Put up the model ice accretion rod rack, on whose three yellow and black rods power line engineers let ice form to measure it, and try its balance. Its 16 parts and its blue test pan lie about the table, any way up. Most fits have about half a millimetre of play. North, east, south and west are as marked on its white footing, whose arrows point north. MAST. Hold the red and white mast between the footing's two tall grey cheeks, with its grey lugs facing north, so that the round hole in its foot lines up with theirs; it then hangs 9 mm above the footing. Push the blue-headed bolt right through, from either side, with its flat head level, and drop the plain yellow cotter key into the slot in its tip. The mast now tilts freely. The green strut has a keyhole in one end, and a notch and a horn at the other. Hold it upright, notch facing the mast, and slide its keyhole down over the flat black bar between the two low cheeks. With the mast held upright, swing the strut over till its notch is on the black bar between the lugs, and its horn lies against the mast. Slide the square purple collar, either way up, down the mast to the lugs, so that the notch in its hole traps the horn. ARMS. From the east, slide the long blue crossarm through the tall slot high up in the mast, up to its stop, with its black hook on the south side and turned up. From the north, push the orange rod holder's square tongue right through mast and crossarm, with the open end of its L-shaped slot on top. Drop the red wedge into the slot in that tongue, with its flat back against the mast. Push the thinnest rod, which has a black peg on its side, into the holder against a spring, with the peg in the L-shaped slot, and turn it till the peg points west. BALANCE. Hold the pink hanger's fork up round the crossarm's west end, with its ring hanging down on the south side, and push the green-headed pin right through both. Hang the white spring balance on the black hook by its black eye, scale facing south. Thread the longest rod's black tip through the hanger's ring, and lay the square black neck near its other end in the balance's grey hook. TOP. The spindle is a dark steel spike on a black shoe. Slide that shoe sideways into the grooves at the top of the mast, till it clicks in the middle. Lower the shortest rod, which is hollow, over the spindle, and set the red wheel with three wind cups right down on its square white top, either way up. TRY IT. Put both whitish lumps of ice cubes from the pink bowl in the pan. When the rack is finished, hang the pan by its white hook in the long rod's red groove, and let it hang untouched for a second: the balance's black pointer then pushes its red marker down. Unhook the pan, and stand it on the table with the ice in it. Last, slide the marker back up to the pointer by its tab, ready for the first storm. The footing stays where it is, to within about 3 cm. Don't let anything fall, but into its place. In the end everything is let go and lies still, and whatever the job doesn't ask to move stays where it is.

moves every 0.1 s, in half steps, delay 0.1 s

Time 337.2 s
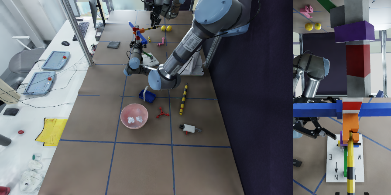C554 R509667555477597489453500588040 L478682535509500600400501509057

R523500513478500541500
R521500511478500537500
R521500511480500537500
R517498509483500529500
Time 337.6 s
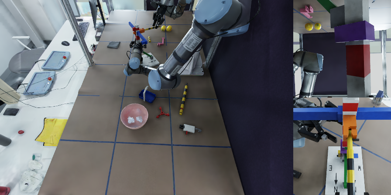C554 R511667557461590480453499588040 L478682535509500600400501509057

R517498509482500531500
R514498507482500533500
R512500507482500533500
R512500507480500539500
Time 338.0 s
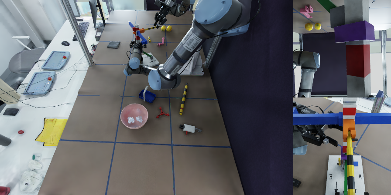C554 R513667558449582473453500588040 L478682535509500600400501509057

R510500507478502541500
R510498505480502537500
R508498508480502537500
R508500508480500535500
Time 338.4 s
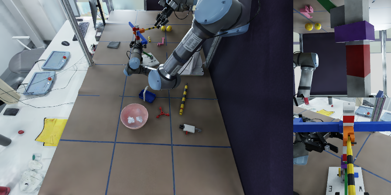C554 R515667558437570467453500588040 L478682535509500600400501509057

R508502508482500535500
R506502506483500529500
R506502506485500529500
R506502506487500527500
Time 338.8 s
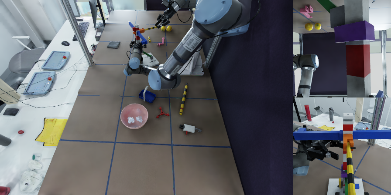C554 R516667558428558462453500588040 L478682535509500600400501509057

R506504506487500527500
R506504506487500527500
R504504506489500523500
R504504506485500529500
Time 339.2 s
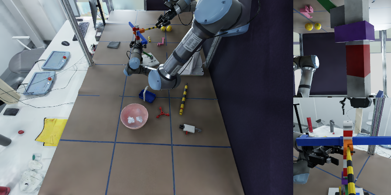C554 R517667559422547459453500588040 L478682535509500600400501509057

R504504506482500537500
R502504506484500533500
R502504506480502539500
R502504506476502543500
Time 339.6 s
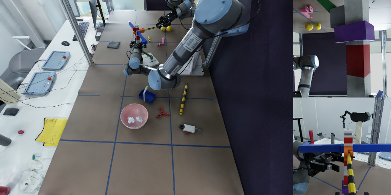C554 R517667559417533455452500588040 L478682535509500600400501509057

R502504506475502549500
R502504506471502554500
R500506508475502549500
R500506508476502545500
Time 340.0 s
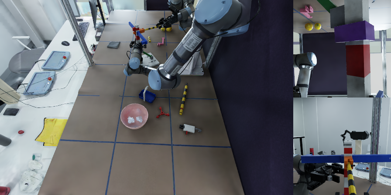C554 R517667559413513453452500588040 L478682535509500600400501509057

R500506506484502533500
R498504506489502523500
R498502504495502512500
R498502502498500506500
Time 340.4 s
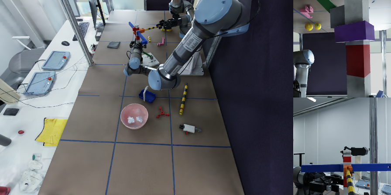C554 R518667559412496453453500588040 L478682535509500600400501509057

hold
hold
hold
hold
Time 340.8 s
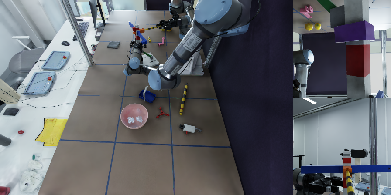C554 R518667560412494453453499588040 L478682535509500600400501509057

hold
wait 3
R500500500500500500460
R500498500500500500460
R500498500500502500460
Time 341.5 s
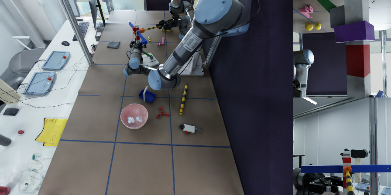C554 R517668560412494453453499588040 L478682535509500600400501509057

hold
R500498500500502500474
R500498500498500500487
R502500500498500500487
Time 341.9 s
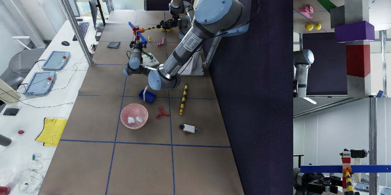C554 R517667560412494454454499589013 L478682535509500600400501509057

R502500500498500500487
hold
hold
hold
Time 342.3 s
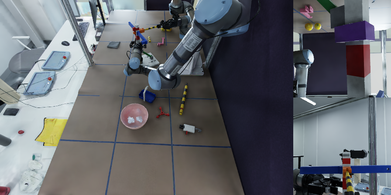C554 R517667560412493454454500589013 L478682535509500600400501509057

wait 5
R500496500508500502490
R500494500516500503490
R502488500532500506490
R502484502545500510490
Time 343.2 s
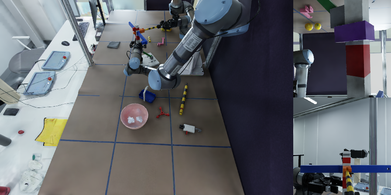C554 R518667560412494453454497588013 L478682535509500600400501509057

R502486502553502515490
R500488502557502521490
R500492502559502525490
R500494502560502529490
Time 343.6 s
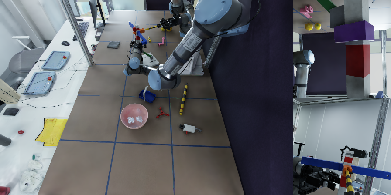C554 R518666560412499453455476586013 L478682535509500600400501509057

R500496502560500531490
R500498502560500531490
R500498502560500531490
R500498500560500531490
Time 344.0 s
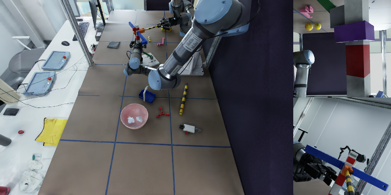C554 R518666560412500453460450577013 L478682535509500600400501509057

R500498500562502531490
R500498500562502533490
R500498500562502533490
R500498500560500533490
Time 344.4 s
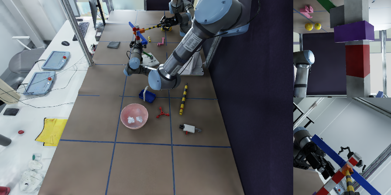C554 R518666560412500453468428561013 L478682535509500600400501509057

R500498500560500531490
R500498500560500531490
R500498500560500531490
R500498500560500533490
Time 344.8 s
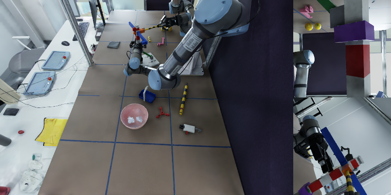C554 R518666559411500454479411540013 L478682535509500600400501509057

R500498502560500533490
R500498502560502533490
R500498502554502527490
R500500500545502524490
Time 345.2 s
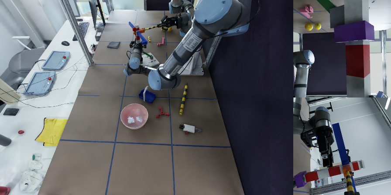C554 R518666560411500454491402517013 L478682535509500600400501509057

R498498500531500516490
R498498500521500511490
R498498500510500505490
R498498500506500504490
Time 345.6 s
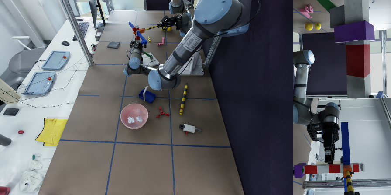C554 R518666559411500454499400502013 L478682535509500600400501509057

hold
hold
hold
hold
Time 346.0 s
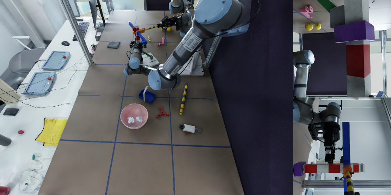C554 R518666559411500454500400500013 L478682535509500600400501509057

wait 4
R498500498
R496500498502500500490
R496500496
R494500496
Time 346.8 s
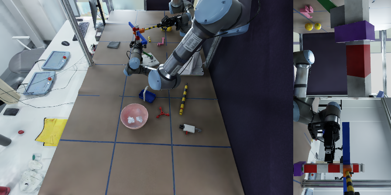C554 R517665559411500454501400499013 L478682535509500600400501509057

R494500496
R494500496
R494500496
R494500496
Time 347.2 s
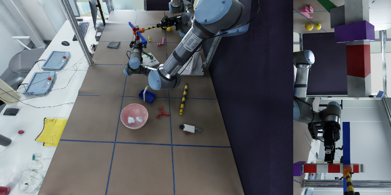C554 R517665559411500454501400499013 L478682535509500600400501509057

R494502496
R494502494
R494502494
R494502494
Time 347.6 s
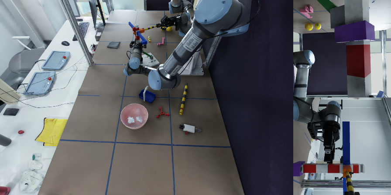C554 R516665559411500454501400499013 L478682535509500600400501509057

R494502494
R496502496
R496502498
R498504498
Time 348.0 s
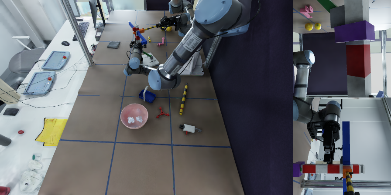C554 R515665558411500454501400499013 L478682535509500600400501509057

hold
hold
hold
hold
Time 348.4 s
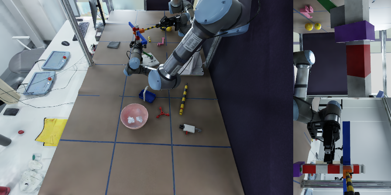C554 R515665558411500454501400499013 L478682535509500600400501509057

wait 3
R498498498
R496498498
R494498496
R492498496
R492498496
